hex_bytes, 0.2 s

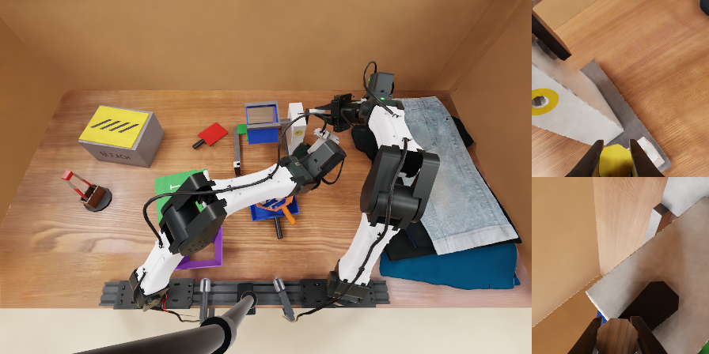R 165 623 550, -71 50 50, 7 76 -65, 18. L 134 673 440, 15 57 81, 84 36 -41, 16. Camera 805, 0 89 46, 100 0 0

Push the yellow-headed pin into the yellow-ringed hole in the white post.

800800800800800800DB17D681B7C98398B19A4FFF
